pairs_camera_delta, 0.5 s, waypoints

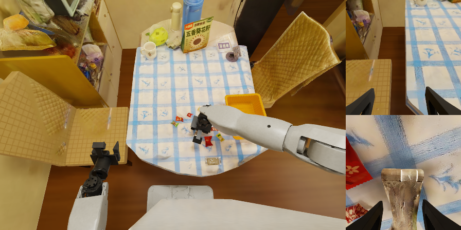R 148 81 953, -1 41 91, -95 -29 13, 46. L -285 134 782, 0 -63 78, 100 0 0, 61. Base. Head 0 66. Camera 959, 0 -40 -92

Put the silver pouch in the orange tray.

R: position x=+55 y=-29 z=-36 rotation rx=+0.3 ry=-1.6 rz=-3.4 grip=-3 | L: position x=+0 y=+0 z=+0 rotation rx=+0.0 ry=+0.0 rz=+0.0 grip=+1
